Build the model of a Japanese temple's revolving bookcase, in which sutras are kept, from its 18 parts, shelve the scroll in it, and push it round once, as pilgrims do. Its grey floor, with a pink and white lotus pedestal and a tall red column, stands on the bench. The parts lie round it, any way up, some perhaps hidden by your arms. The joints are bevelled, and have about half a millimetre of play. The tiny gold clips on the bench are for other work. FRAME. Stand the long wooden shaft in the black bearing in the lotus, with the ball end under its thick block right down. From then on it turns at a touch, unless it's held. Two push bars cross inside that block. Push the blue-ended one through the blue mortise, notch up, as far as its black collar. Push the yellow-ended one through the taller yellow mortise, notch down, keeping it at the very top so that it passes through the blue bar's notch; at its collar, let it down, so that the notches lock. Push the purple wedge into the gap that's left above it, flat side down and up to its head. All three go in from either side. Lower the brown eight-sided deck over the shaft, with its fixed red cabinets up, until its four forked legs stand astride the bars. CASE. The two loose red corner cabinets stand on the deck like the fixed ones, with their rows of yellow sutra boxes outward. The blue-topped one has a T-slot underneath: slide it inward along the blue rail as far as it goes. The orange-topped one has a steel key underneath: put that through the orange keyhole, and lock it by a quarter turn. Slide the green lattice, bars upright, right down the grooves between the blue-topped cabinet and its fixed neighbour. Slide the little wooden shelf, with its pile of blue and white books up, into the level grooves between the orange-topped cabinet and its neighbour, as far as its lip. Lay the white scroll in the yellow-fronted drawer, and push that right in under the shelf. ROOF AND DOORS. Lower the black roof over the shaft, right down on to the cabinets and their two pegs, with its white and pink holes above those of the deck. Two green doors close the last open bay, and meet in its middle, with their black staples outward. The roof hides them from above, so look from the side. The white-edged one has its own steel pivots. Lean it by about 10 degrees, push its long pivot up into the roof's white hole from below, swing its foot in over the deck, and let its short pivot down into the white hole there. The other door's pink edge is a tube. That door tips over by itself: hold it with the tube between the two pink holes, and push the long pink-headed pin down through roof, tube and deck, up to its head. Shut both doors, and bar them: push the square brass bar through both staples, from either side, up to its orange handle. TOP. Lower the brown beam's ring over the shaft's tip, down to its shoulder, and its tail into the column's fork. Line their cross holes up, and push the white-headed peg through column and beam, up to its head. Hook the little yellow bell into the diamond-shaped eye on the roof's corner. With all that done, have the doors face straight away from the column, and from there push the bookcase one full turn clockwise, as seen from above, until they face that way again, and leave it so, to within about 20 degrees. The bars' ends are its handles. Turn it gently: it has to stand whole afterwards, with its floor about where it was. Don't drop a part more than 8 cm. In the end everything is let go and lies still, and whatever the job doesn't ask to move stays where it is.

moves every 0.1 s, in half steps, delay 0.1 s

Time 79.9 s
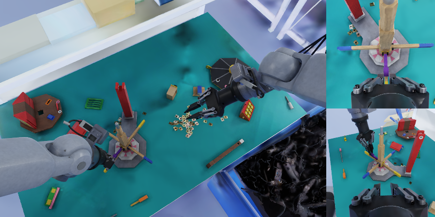C563 R520666329428569491485497599023e614562274 L456707303514597521583500445012e398565254

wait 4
L504502502
L506504504500498498490
L507504507
L506502506e517490513
L505500508e523486516
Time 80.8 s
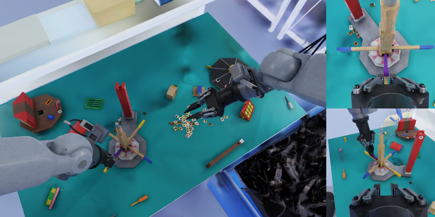C563 R520666329428569491485497599023e614562274 L457707304515597521584499446012e398566255

L503500510
L502500506
hold
hold
hold
